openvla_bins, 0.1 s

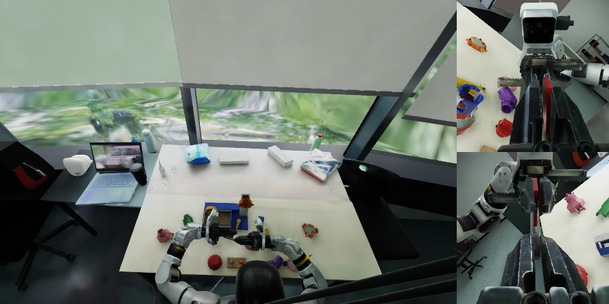R 35 359 824, -100 -4 4, 4 -9 99, 5. L 24 324 821, 100 4 -3, -4 10 -99, 3. Camera 1016, 0 -70 -71

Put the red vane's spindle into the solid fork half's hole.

128 128 128 128 128 128 0 128 128 128 130 128 128 41
